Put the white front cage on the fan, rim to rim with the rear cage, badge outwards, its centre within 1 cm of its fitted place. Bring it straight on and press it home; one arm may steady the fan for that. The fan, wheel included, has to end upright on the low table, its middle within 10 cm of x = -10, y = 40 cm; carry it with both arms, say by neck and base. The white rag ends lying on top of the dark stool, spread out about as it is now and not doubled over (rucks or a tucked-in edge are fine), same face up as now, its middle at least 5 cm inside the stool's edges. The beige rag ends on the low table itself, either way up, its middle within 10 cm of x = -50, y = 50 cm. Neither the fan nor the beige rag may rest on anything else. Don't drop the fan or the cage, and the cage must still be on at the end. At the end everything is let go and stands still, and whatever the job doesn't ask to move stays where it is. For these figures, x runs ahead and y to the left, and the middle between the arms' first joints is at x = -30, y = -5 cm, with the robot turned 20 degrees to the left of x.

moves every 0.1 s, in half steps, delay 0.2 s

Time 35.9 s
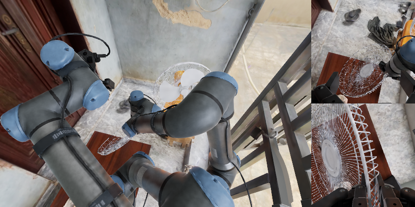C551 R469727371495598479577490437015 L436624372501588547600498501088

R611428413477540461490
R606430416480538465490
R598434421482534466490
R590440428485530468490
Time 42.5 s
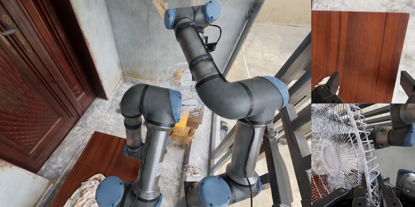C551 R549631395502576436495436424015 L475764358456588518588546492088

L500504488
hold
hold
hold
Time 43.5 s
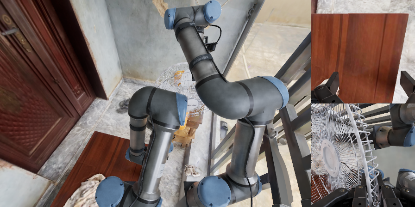C551 R549631395502576436495436424015 L479766358455585528587549494088

L690446655576518469500
L708432630577516463500
L708422595574516459500
L694420557566514457500
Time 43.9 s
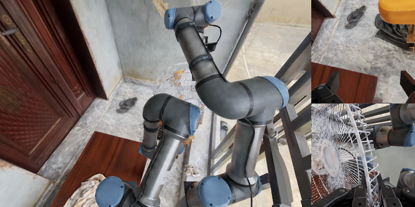C551 R549631395502576436495436424015 L508758386471570566594535503088

L664428526556512458500
L626442503541510465500
L577464497526506475500
L532486497511504490500
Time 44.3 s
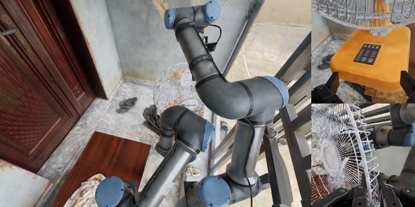C551 R549631395502576436495436424015 L539745397491545589599510504088

L506498499
hold
hold
hold
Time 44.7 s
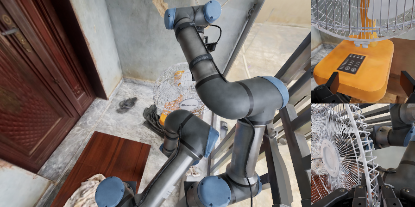C551 R549631395502576436495436424015 L549741396498535594600500502088

hold
R500506502 L499502508
R501512506 L501504518
R501518508502500502490 L501504530
R500520510 L499508533
R500520510 L497508533
R500516510504500499490 L497508533
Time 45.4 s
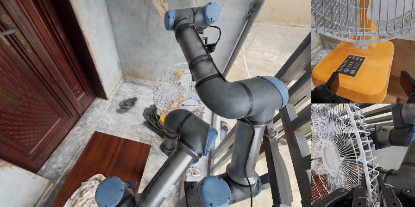C551 R549633396501577436495436423015 L549741400498535594600500502088

R501512506 L498506523
R501512506 L500506522
R499512506 L500506524
R500518510 L499508533
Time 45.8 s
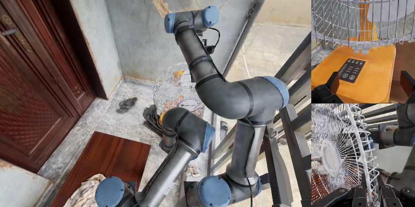C551 R549636398501578437495437422015 L549742405498535594600500502088

R502522510502500500490 L497508533500500498500
R501516508 L498508525
R501514508 L498506525
R499508508 L498506525
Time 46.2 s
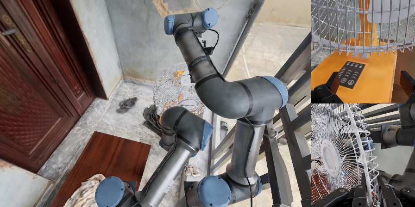C551 R549638399501578438495438422015 L549743409498535594600500502088

R500512510 L498506527
R500512510502498500490 L498506525
R502512510 L499506520
R501508506 L498504514
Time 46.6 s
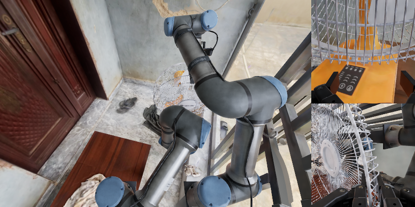C551 R548641401501579438495438421015 L549744414499535593600499502088

R499506506 L498504512
R499504506 L498504512
R499504508 L499504516
R501504508 L498504514
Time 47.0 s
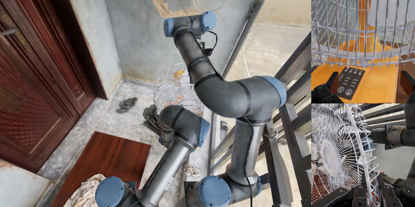C551 R549642402502579439495439421015 L549744417499535593600499502088

R501504508 L498502514
R501504506 L498504512
R501502504 L497502509
R501502504 L497502507
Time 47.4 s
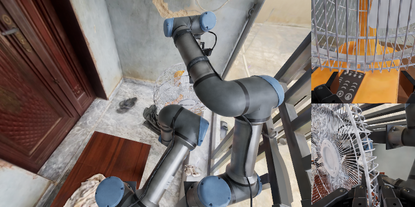C551 R549643403502579439495439421015 L549744419499535593600499502088

R501502506 L497502507
R499502504 L499502508
R501502504 L499500508
R501502504 L499502508
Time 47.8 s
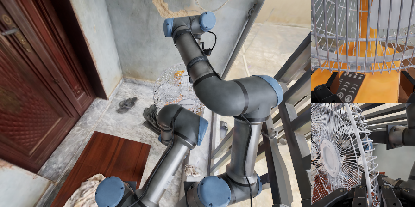C551 R549643404502579439495439421015 L549744420499536593600499502088

R501502504 L497502507
R501502504 L499502508
L499502506
R501502504 L499502506
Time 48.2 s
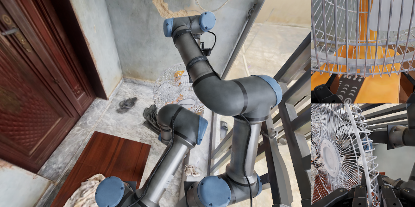C551 R549644405502579439495439421015 L549744422499535593600499502088

L497500505
R501502504 L497498505
L499498504
L499496506
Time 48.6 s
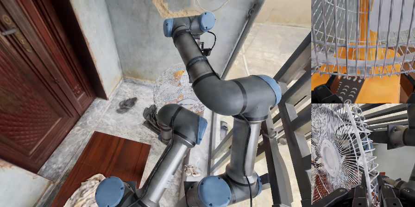C551 R549644405502579439495439421015 L549744422499536593600499502088

R500500502 L499496504
R500502502 L499494504
L501494504
L501496504
